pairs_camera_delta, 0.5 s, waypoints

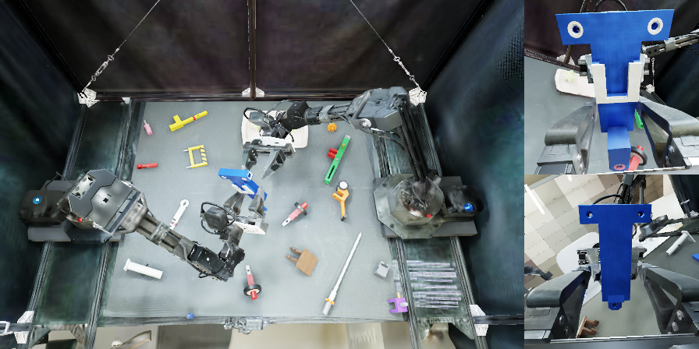R -21 0 865, -44 72 -54, -82 -8 57, 54. L -26 41 869, 31 -88 37, 82 6 -56, 44. Camera 974, 2 -41 -91

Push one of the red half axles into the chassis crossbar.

R: position x=+0 y=+0 z=+0 grip=-1 | L: position x=+0 y=+22 z=+6 rotation rx=-12.1 ry=-3.8 rz=+2.0 grip=-44
